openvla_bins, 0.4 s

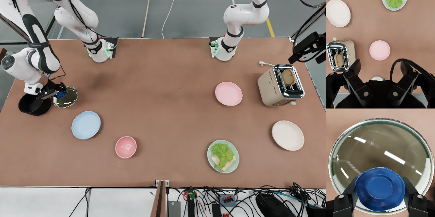R -707 -97 944, 1 33 94, -86 49 -16, 61. L 477 -160 457, 1 37 93, -100 2 0, 87. Camera 940, -1 -33 -94

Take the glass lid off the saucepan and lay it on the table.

129 132 141 129 128 128 59 128 128 128 128 128 128 255
